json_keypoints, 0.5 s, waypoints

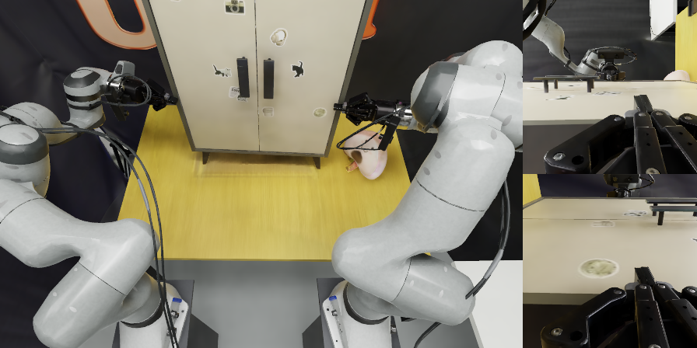R 558 -269 407, 22 98 -3, 0 3 100, 0. L 599 260 409, -32 -95 -3, 1 3 -100, 0. Camera -153 -26 1139, 53 0 -85, -1 -100 -1
{"right": {"points": [532.1, -386.2, 411.4, 558.1, -269.5, 397.2, 558.2, -268.8, 417.5]}, "left": {"points": [636.5, 373.9, 412.9, 598.8, 260.3, 399.2, 598.6, 259.7, 419.2]}}

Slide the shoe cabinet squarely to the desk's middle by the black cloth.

{"right": {"points": [544.9, -390.0, 411.5, 571.0, -273.3, 397.2, 571.1, -272.6, 417.3]}, "left": {"points": [651.8, 366.0, 412.7, 617.0, 251.6, 398.3, 616.6, 250.9, 418.3]}}
